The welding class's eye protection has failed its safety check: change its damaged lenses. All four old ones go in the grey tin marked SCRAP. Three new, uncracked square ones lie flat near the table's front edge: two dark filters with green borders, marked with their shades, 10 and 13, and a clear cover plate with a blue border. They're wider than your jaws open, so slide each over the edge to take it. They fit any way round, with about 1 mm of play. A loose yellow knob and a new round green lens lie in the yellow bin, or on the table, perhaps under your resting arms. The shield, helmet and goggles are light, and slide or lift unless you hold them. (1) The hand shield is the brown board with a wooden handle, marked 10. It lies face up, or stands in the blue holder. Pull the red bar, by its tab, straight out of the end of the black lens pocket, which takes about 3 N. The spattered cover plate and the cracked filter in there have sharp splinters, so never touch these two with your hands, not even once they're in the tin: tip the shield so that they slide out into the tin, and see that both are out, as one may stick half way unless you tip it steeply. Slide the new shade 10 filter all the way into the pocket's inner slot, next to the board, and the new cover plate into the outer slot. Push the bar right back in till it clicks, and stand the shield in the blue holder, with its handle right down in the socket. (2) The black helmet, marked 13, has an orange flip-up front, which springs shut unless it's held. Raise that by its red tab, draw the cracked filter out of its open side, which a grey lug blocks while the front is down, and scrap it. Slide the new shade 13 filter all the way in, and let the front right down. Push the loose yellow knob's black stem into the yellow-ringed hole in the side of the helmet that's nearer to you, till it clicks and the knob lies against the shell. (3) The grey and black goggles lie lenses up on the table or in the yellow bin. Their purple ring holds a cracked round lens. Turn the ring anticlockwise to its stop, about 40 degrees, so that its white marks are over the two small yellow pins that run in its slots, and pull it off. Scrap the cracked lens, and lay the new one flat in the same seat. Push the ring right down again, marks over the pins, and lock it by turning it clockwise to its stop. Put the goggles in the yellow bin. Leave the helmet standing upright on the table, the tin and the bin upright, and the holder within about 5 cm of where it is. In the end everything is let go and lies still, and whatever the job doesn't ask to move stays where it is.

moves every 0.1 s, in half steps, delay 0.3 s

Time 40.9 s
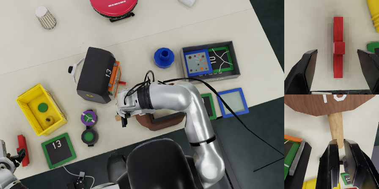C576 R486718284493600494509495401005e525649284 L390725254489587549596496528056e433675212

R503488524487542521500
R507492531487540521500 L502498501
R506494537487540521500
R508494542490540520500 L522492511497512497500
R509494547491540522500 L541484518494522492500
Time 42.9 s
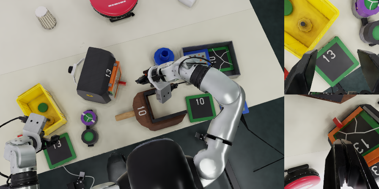C576 R498713314445583507429458443000e555656287 L426715268524591533595485471056e432666216

R513490520493520508500 L555504512496520501500
R516490517494520507500 L556508508496520501500
R523492515490522507500 L563506512499522502500
R530490519487526509500 L580504519501528502500
R519492514490518507500 L555504510499520504500
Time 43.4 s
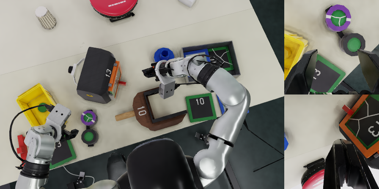C576 R503711320442580513423450461000e559656286 L442714273530592525587485452056e431669223

R524494509490520505500 L555504510499520504500
R531498507488522507500 L563502512501524502500
R541496510483526508500 L580500519501530502500
R524496505488516507500 L552502509499520504500
R532498503486518506500 L552502509499520504500
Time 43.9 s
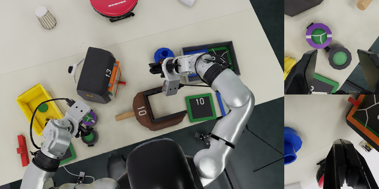C576 R509711323441579516420445476000e562657285 L456714276533592521578486438056e432672230

R544502500484522506500 L559500511500524506500
R550502500483526508500 L572496517503530505500e521482563
R558506494481526507500 L574500505496530507500
R566512488479528506500 L576504504493532508500
R562514489482526505500 L568504503493530508500
